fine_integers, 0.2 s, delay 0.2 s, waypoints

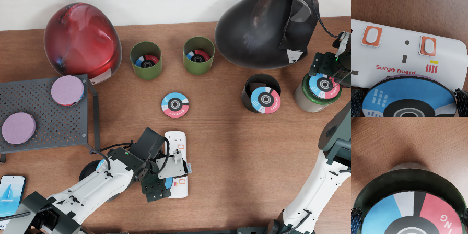R 451 -465 109, 16 -8 -98, -43 -90 0, 91. L 183 47 44, -3 -37 -93, -98 -15 9, 91. Camera 42 10 909, 36 0 -93, -4 -100 -1
45062,-46450,10935,30123,-6891,2679,9089,18326,4738,4381,21515,-18186,3198,9084

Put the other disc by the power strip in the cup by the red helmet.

44944,-46384,10617,30061,-6974,2673,9120,18333,4727,4378,21490,-18264,3340,9120
